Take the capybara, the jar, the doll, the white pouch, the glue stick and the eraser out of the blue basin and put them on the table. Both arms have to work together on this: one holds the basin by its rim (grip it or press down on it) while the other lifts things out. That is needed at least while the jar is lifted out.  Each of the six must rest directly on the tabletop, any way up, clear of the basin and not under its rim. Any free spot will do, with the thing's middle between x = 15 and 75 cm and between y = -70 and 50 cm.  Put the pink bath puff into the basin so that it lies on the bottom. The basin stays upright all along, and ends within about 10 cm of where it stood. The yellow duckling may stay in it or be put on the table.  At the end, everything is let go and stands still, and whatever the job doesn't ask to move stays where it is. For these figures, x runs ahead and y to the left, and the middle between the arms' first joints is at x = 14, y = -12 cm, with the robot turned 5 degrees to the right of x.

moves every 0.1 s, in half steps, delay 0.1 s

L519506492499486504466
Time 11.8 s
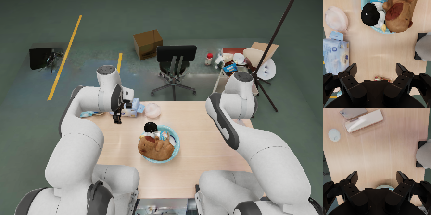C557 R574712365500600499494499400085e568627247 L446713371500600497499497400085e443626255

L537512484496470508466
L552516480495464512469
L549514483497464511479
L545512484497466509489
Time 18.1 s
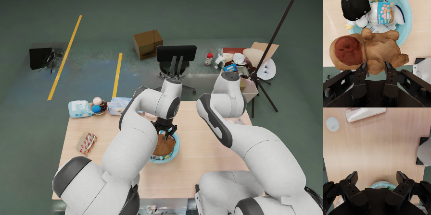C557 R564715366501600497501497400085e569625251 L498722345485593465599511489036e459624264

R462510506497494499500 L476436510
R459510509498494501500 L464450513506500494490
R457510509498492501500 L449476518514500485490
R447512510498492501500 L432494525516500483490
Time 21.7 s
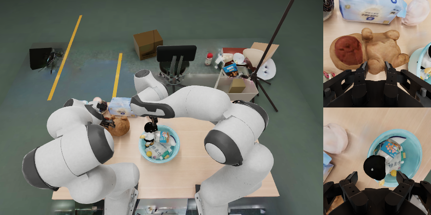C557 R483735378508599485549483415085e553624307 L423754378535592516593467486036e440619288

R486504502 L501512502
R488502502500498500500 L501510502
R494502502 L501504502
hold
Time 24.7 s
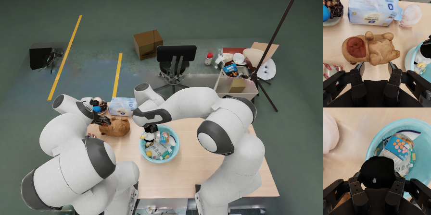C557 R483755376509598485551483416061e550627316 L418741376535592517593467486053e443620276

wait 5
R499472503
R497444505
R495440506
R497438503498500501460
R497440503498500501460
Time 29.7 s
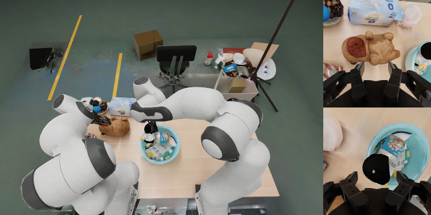C557 R483746375508598484551482416085e551625311 L418741376535592517593467486053e443620276

R501530497
R500518500
R500514500
R502518499
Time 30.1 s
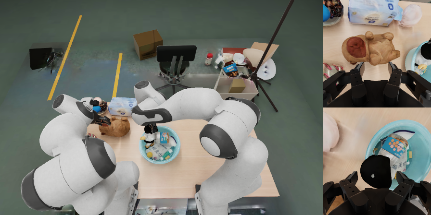C557 R483750374508598484551482416085e551626313 L418741376535592517593467486053e443620276

R503520501
R501516502
R500516500
R500512500
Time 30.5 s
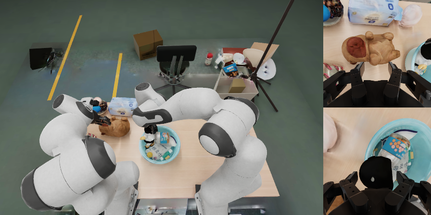C557 R483754374508598484551482416085e550627314 L418741376535592517593467486053e443620276

R501508502502500499460
R501502502502500499460
R498502501502500499460
R500502500502500499460
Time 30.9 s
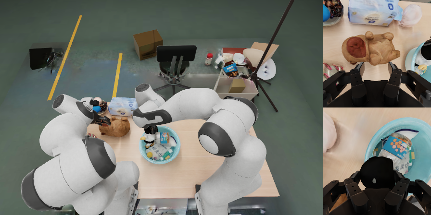C557 R483754374508598485551482416068e550627314 L418741376535592517593467486053e443620276

R502504499500498500460
R502504499500498500460
R502504499500500500460
R502504499500500500460
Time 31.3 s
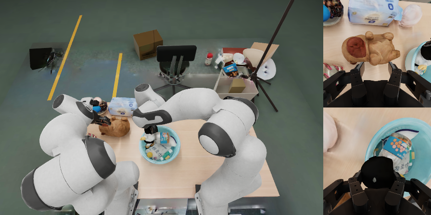C557 R483754374508598485551483416061e550626314 L418741376535592517593467486053e443620276

R502504499
R502504499
R502504499
R502504499
R502504499
R502504499
hold
R499474503
R497444505
R495440506
R495434506
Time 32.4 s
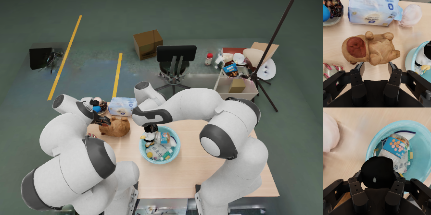C557 R483746375508599485551483416061e551625311 L418741376535592517593467486053e443620276

R495438506
R494422508
R495438506
R509450510497502499490
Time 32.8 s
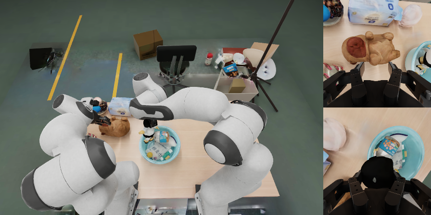C557 R482735376508599485551483416061e553623307 L418741376535592517593467486053e443620276

R522450518496506499490
R520448519496506501490
R532464515490516503490
R545488515484526503490
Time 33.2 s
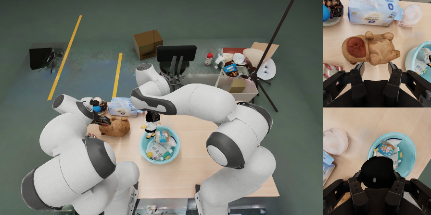C557 R487726378507598481545480413061e555623305 L418741376535592517593467486053e443620276

R563498528482528503490 L510500493495498497487
R562500531484526503490 L519498486489498493487
R555506521484524503490 L526496482485498492490
R555506523486524502490 L524494484485496492500
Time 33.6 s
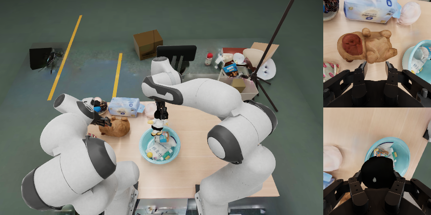C557 R501728384500595468527469409061e558623308 L421741373539591511592462490040e443620276

R559504528486524502490 L526496482485496492500
R558504526484524503490 L526496482484498490500
R556506525484526503490 L524496482484498490500
R559504528486526502490 L524496484484498490500
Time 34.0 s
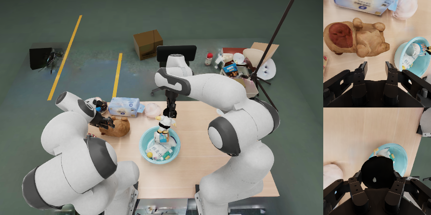C557 R514731389491590458510459409061e561624314 L427740369545589502589455497040e444620277

R559502528486524502490 L526498482485496492500
R556502526484524503490 L526496482485496492500
R556506526484524503490 L526496483485498492500
R557506528484524503490 L526496483484498490500
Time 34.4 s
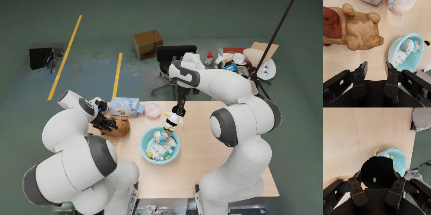C557 R528733394482585451494449414061e564627320 L432740365550586493586450504040e443619279

R557504528486524502490 L527498485484496490500
R557502528486524502490 L527498485486496490500
R559502528484526503490 L527500485486496490500
R559504528484526503490 L527502485484496490500
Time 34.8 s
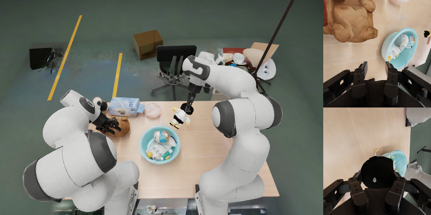C557 R539736399472580447481442421061e568630326 L437740361556582485583445512040e443619281

R558504530484524503490 L527504485485498492500
R557504528486524502490 L526504488487498492500
R557502528486524502490 L527506487489498493500
R559502530487524504490 L527510485492498494500
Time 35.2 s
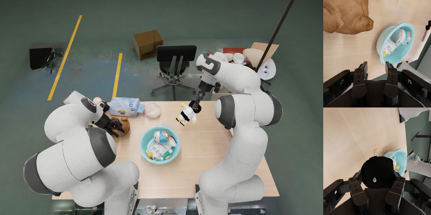C557 R552738404461574445468433433061e573636334 L442741358561576478579442519040e442619284

R559502530485524505490 L527514485492498496500
R558504532484524503490 L526516483494498495500
R558508530484526503490 L525518486494498495500
R555510529484526503490 L526520488494498495500
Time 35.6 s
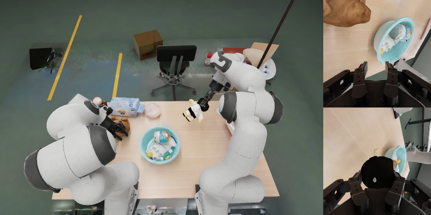C557 R567741410448566446456425450061e581644342 L448744354564572474577440524040e441619287

R548524525482528503490 L524522488492498496500
R539536524482528503490 L524522488492498496500
R520554517485526505490 L524522488494498495500
R510558512487522504490 L524522488494498495500
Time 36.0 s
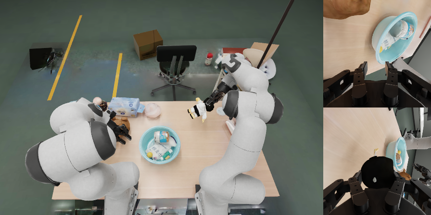C557 R576750414435558450450419470061e587652348 L453748351567568470574440529040e441619291

R500556508490520501490 L522520489494498495500
R498546507492516500490 L520518490494498495500
R495532506494512502490 L515514493
R497524505496508501490 L515514493497498499500
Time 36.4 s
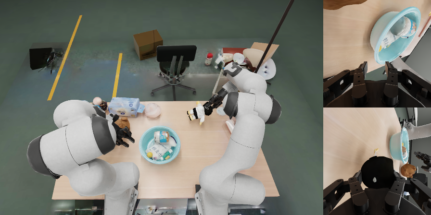C557 R576762414429554455448417482061e590659352 L456751348569565468572439532040e440619295

R500522506498506501490 L515512493497498497500
R499516504498504501490 L515512493
R497512505499504503490 L510510497499500498500
R498506507 L508508498
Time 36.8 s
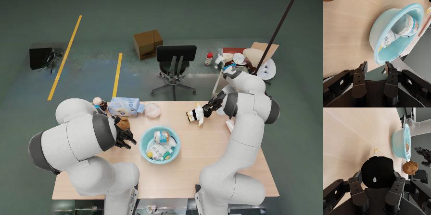C557 R576767414428553456447416486061e591661353 L459753347570563467571439534040e440619297

R500506506 L508506498497498499500
R499508504 L508508498
R499508504 L508508498
R499508504 L508506498499500498500
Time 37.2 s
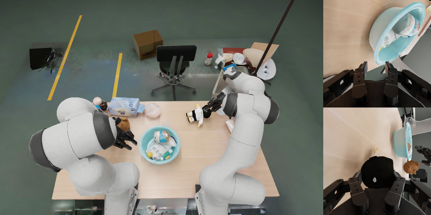C557 R576770414427553456447416486061e591663354 L460754346571562466571439536040e440619299

R498500507 L506504498
R498496507
R498494507
R499494504
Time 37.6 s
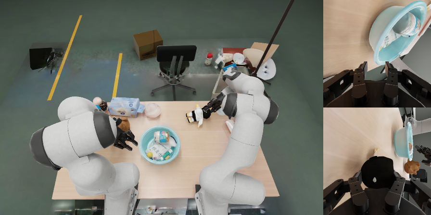C557 R576771414427553456447416486061e591664354 L460755346571561466570438536040e440619300

R499494504
R499494504
R499494504
R499494504
R499496503
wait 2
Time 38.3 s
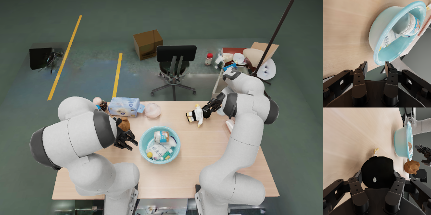C557 R576770415427553457447416486061e591664354 L460755346571561466570438536040e440619300

hold
R500498500500500500524 L513512496
R501498502500500500524 L527524492
R518482511500500500524 L532530488
R536464522500500500518 L527526492
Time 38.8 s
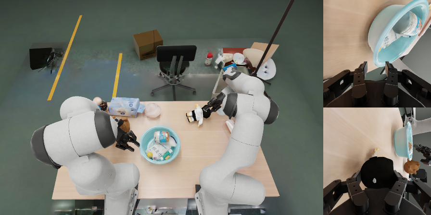C557 R576770415427553457448416486076e592664354 L465759344571561466570438536040e440619301

R543450524500498500509 L519518494
R536448520 L517516495
R501456502510490491500 L515516493
R479456488520482483500 L515514495
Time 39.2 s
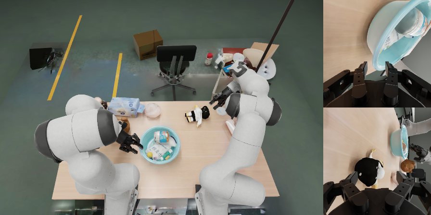C557 R583759420429555456447417482085e592660351 L468762343571561467570438536040e441620304

R455458470525478480500 L515514493
R452462467523480480500 L517516493
R455480462522482483500 L510510497
R454484460521482485500 L504504501
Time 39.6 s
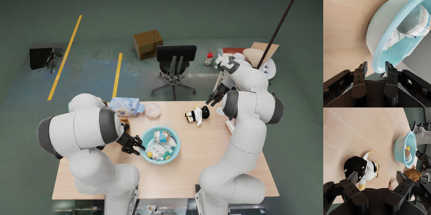C557 R574751414444571457441430460085e583645342 L471764341571561466570438536040e441620306

R448490460519482488500 L501500502501500502460
R446494460519482488500 L500500500500500500460
R448502460519484486500 L502500499500500500463
R448500460519484486500 L500500500500500500473
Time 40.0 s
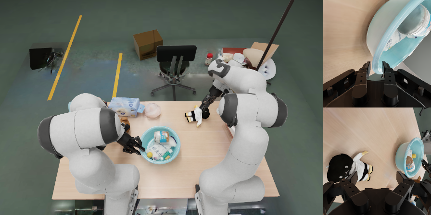C557 R562749406457581461441442444085e575633330 L471764342571562467570438536017e441620306

R448498460517484488500 L500500500500500500483
R448498462517482488500 L500500500500500500485
R450500461519482488500 L500500500500500500485
R446498460519484488500 L500500500500500500485
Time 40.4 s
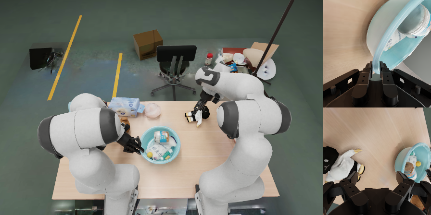C557 R551748398469589467446455429085e570626318 L471764342571562467570438535014e441620306

R446498460519484486500
R448498462517484486500
R449498464517484488500
R448498462517484488500
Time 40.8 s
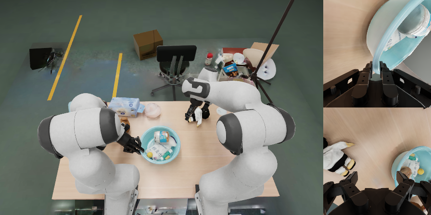C557 R541748391479594474451467419085e566622308 L471764342571562467570438535014e441620306

R448498462519484488500
R446498460519484486500
R448498462519484488500
R449496464517484488500
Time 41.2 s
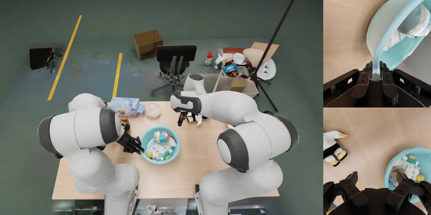C557 R528747382492599487461485409085e564620296 L471764342571562467570438535014e441620306

R449496464517484488500
R449496464519484486500
R447498464519484488500
R447498464517484488500
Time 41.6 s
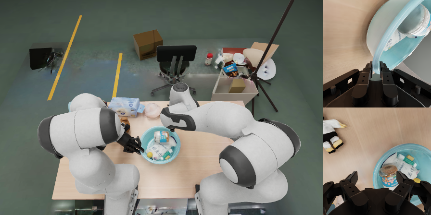C557 R516746374502600499472500404085e562619288 L471764342571562467570438535014e441620306

R447496464517484488500
R450494467517484488500
R470496478512492492500
R478498484509494495500
